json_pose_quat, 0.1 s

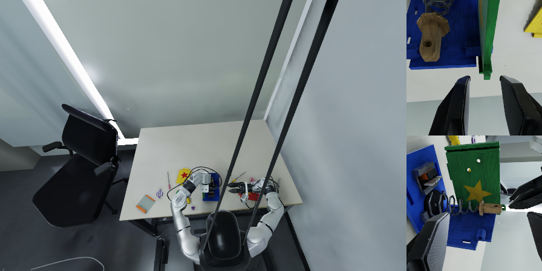R 303 -99 139, 17 95 -26, 13 24 96, 59. L 390 45 159, 54 -3 -84, 12 99 4, 24. Camera -77 75 1094, 65 -4 -76, -9 -100 -2
{"right": {"position": [0.303, -0.099, 0.139], "rotation": [0.030, 0.104, 0.786, 0.608], "gripper": 0.059}, "left": {"position": [0.390, 0.045, 0.159], "rotation": [0.282, 0.065, 0.957, 0.003], "gripper": 0.024}}

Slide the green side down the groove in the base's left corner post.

{"right": {"rotation": [0.029, 0.104, 0.787, 0.608]}, "left": {"position": [0.389, 0.046, 0.152], "rotation": [0.262, 0.058, 0.963, -0.004]}}
